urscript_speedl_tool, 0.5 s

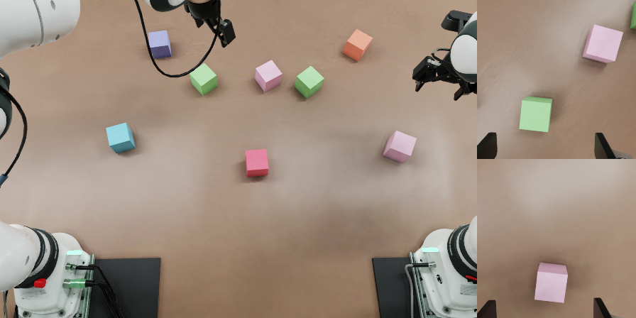R 479 796 468, 0 100 -4, 96 -1 -29, 89. L -75 780 634, 8 99 9, 72 1 -69, 89. Camera 1029, -1 94 35, 100 1 0

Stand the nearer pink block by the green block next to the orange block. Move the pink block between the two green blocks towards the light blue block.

speedl(in_tool([-0.050, 0.001, 0.083, -0.01, 0.02, 0.11]), a=5) # right
rq_move(0) # right
speedl(in_tool([0.075, 0.078, 0.094, -0.04, 0.04, 0.21]), a=5) # left
rq_move(1) # left
